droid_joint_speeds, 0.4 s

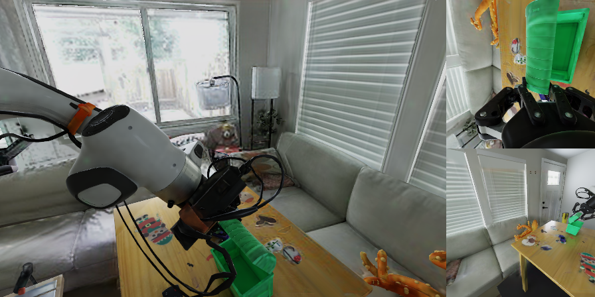R joints 5 -20 -20 -150 18 166 -122, 529 -136 134, 60 0 -80, -80 2 -60, 37. Camera 315 -482 480, 46 81 -37, 86 -50 -2

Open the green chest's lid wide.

[-0.06, 0.43, 0.09, 0.81, -0.35, -1.10, 0.36, 1.00]
